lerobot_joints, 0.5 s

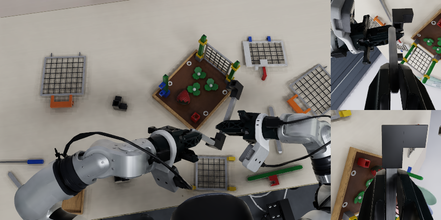R joints -38 -58 10 -3 -4 -50 64, 267 -81 145, 22 78 -58, 17 56 81, 10. L joints -84 67 -43 -30 12 -32 -53, 234 -11 234, 30 -71 -64, 42 70 -57, 9. Camera 81 62 938, 29 -2 -96, -8 -100 0
{"right_j1.pos": -37.5, "right_j2.pos": -58.2, "right_j3.pos": 9.9, "right_j4.pos": -2.9, "right_j5.pos": -3.9, "right_j6.pos": -50.3, "right_j7.pos": 63.6, "right_grip.pos": 12, "left_j1.pos": -83.6, "left_j2.pos": 66.6, "left_j3.pos": -42.9, "left_j4.pos": -29.8, "left_j5.pos": 12.2, "left_j6.pos": -31.7, "left_j7.pos": -52.6, "left_grip.pos": 11}

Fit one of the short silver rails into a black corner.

{"right_j1.pos": -37.5, "right_j2.pos": -58.3, "right_j3.pos": 9.9, "right_j4.pos": -2.9, "right_j5.pos": -3.6, "right_j6.pos": -50.4, "right_j7.pos": 63.6, "right_grip.pos": 0, "left_j1.pos": -83.3, "left_j2.pos": 66.9, "left_j3.pos": -43.2, "left_j4.pos": -28.5, "left_j5.pos": 12.0, "left_j6.pos": -32.3, "left_j7.pos": -53.2, "left_grip.pos": 0}
